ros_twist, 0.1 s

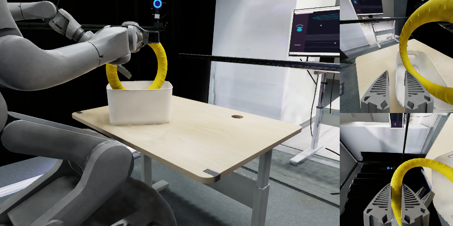R 507 98 337, 71 71 0, 1 -1 -100, 35. L 524 203 176, 61 -45 -66, -56 -83 4, 58. Camera -164 -785 353, 66 69 -28, 72 -69 0

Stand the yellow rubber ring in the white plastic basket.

right_twist: {linear: {x: 0.001, y: -0.001, z: -0.038}, angular: {x: 0.00, y: 0.00, z: 0.00}}
right_gripper: {position: 0.000}
left_twist: {linear: {x: -0.011, y: 0.016, z: 0.030}, angular: {x: 0.00, y: 0.00, z: 0.00}}
left_gripper: {position: 0.060}
